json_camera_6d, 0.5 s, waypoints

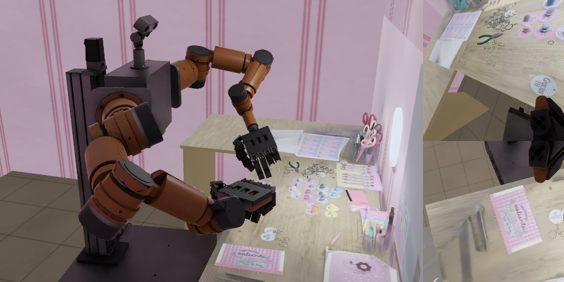R 93 250 1446, -14 85 50, -95 2 -30, 50, tips -96 -74 149, -103 -125 153, -80 -143 150, -37 -90 43, -19 -109 34. L 204 136 1945, 9 76 65, 74 39 -56, 51, tips -96 75 148, -104 126 152, -80 144 150, -37 91 42, -18 109 34. Base. Camera 856, 0 -94 -34
{"right": {"position": [0.093, 0.250, 1.446], "rotation": [0.270, 0.519, -0.811, -0.952, 0.019, -0.305], "gripper": 0.050, "thumb": [-0.096, -0.074, 0.149], "index": [-0.103, -0.125, 0.153], "middle": [-0.080, -0.143, 0.150], "ring": [-0.037, -0.090, 0.043], "little": [-0.019, -0.109, 0.034]}, "left": {"position": [0.204, 0.136, 1.945], "rotation": [0.671, -0.525, 0.524, 0.736, 0.386, -0.556], "gripper": 0.051, "thumb": [-0.096, 0.075, 0.148], "index": [-0.104, 0.126, 0.152], "middle": [-0.080, 0.144, 0.150], "ring": [-0.037, 0.091, 0.042], "little": [-0.018, 0.109, 0.034]}, "base": [0.000, 0.000, 0.000]}

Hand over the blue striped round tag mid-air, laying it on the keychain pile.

{"right": {"position": [0.093, 0.250, 1.446], "rotation": [0.269, 0.519, -0.811, -0.952, 0.018, -0.304], "gripper": 0.050, "thumb": [-0.095, -0.074, 0.149], "index": [-0.104, -0.125, 0.153], "middle": [-0.080, -0.144, 0.150], "ring": [-0.037, -0.090, 0.043], "little": [-0.019, -0.109, 0.034]}, "left": {"position": [0.200, 0.134, 1.949], "rotation": [0.672, -0.547, 0.500, 0.729, 0.365, -0.580], "gripper": 0.050, "thumb": [-0.096, 0.075, 0.148], "index": [-0.104, 0.126, 0.152], "middle": [-0.080, 0.144, 0.150], "ring": [-0.037, 0.091, 0.042], "little": [-0.018, 0.109, 0.035]}, "base": [0.000, 0.000, 0.000]}
